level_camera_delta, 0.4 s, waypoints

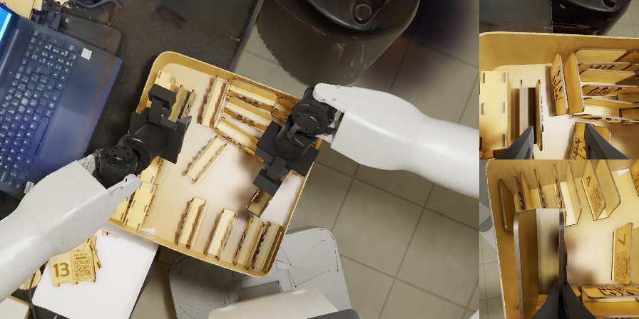R 62 1268 59, -31 83 -47, -84 -1 54, 3. L -113 1283 165, 42 75 52, 88 -20 -43, 40. Camera 1466, 0 100 7, 100 0 0

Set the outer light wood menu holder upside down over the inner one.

R487487534455522520497 L488461473517502475512
